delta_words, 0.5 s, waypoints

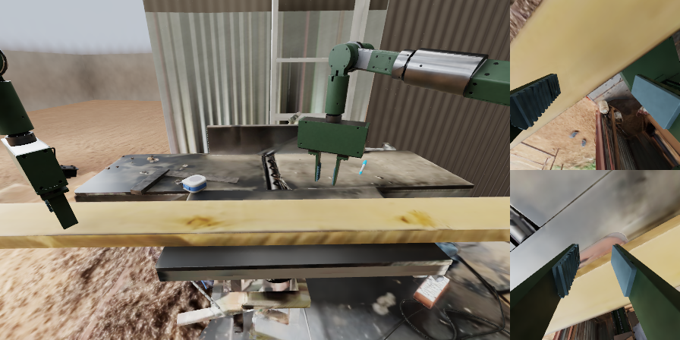R 186 267 523, 2 100 4, 86 0 -51, 38. L -401 266 374, 3 100 3, 79 -1 -61, 86. Base. Camera 347, 0 42 91, 100 1 0

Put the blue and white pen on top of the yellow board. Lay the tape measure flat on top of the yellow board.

R close 2 L right 0 tipaway 0 B519484499
